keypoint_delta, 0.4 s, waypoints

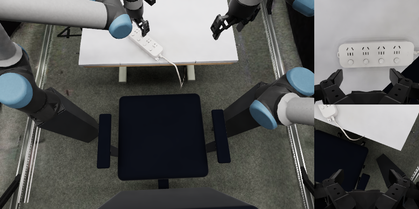R 247 555 434, -1 100 0, 93 1 38, 85. L -86 749 604, 0 100 1, 71 0 -70, 85. Camera 859, 1 95 30, 100 -1 0

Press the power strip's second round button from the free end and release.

done
